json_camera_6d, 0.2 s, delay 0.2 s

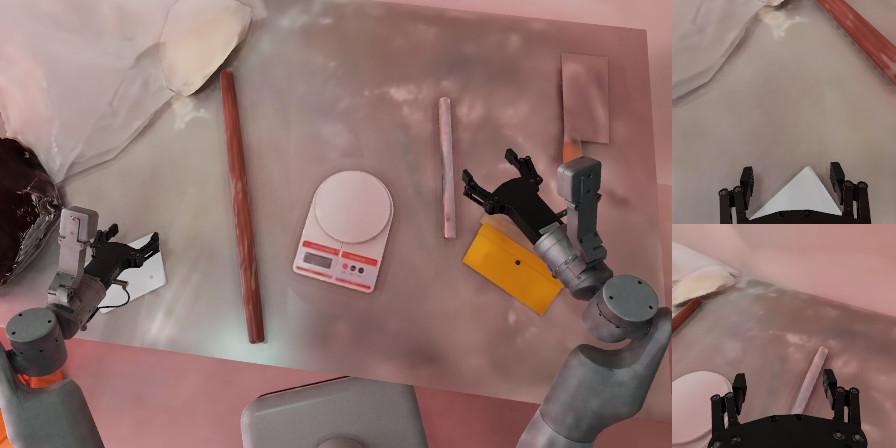R 234 -83 723, -43 -74 52, 89 -42 14, 70. L -366 22 863, 16 -56 81, 98 20 -5, 70. Camera 877, 0 -29 -96
{"right": {"position": [0.234, -0.083, 0.723], "rotation": [-0.115, -0.527, -0.842, 0.894, -0.424, 0.143], "gripper": 0.070}, "left": {"position": [-0.366, 0.022, 0.863], "rotation": [0.137, -0.800, -0.584, 0.978, 0.205, -0.051], "gripper": 0.070}}

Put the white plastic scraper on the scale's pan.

{"right": {"position": [0.234, -0.083, 0.723], "rotation": [-0.115, -0.527, -0.842, 0.894, -0.424, 0.143], "gripper": 0.070}, "left": {"position": [-0.363, 0.038, 0.894], "rotation": [0.146, -0.802, -0.579, 0.972, 0.226, -0.069], "gripper": 0.070}}
